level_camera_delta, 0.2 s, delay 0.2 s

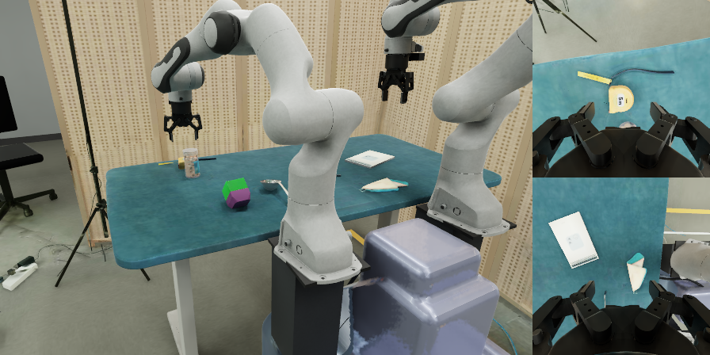R 450 215 1270, 4 100 -5, 40 -6 -91, 85. L -327 388 1379, 0 100 2, 97 0 26, 85. Camera 500, 0 37 93, 100 0 0

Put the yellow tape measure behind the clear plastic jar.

L504468487497500500500
